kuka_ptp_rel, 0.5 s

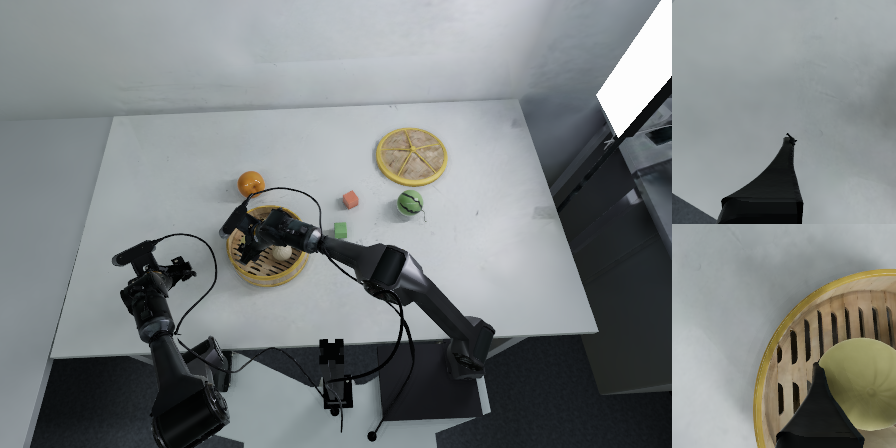R joints 61 136 -121 -1 50 0, 295 212 92, 24 42 -87, 87 -50 0, 46. L joints 31 50 -31 -5 43 5, 195 401 151, 47 24 -85, 45 -89 0, 75. Camera -163 -1 1053, 46 -1 -89, -5 -100 -1

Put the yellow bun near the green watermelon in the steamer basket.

R: PTP_REL {A1 -0.01, A2 1.52, A3 3.59, A4 -0.04, A5 -5.14, A6 0.05}
R: GRIP(0.0)
L: GRIP(75.5)
